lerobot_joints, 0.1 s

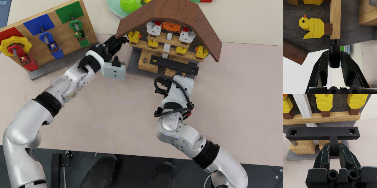R joints -47 -49 40 -22 84 18 -73, 366 -134 112, 90 -14 -42, -18 -98 -5, 14. L joints -81 44 -85 34 -5 -7 5, 464 35 123, 79 -57 -23, -26 4 -97, 20. Camera 141 -49 820, 24 2 -97, 7 -100 0
{"right_j1.pos": -46.6, "right_j2.pos": -49.3, "right_j3.pos": 40.4, "right_j4.pos": -21.9, "right_j5.pos": 83.5, "right_j6.pos": 18.0, "right_j7.pos": -72.6, "right_grip.pos": 17, "left_j1.pos": -81.2, "left_j2.pos": 43.6, "left_j3.pos": -84.9, "left_j4.pos": 33.6, "left_j5.pos": -4.7, "left_j6.pos": -6.9, "left_j7.pos": 4.8, "left_grip.pos": 24}

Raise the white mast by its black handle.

{"right_j1.pos": -51.4, "right_j2.pos": -45.7, "right_j3.pos": 41.7, "right_j4.pos": -18.0, "right_j5.pos": 86.7, "right_j6.pos": 21.5, "right_j7.pos": -75.0, "right_grip.pos": 0, "left_j1.pos": -81.2, "left_j2.pos": 43.6, "left_j3.pos": -84.9, "left_j4.pos": 33.6, "left_j5.pos": -4.7, "left_j6.pos": -6.9, "left_j7.pos": 4.8, "left_grip.pos": 0}
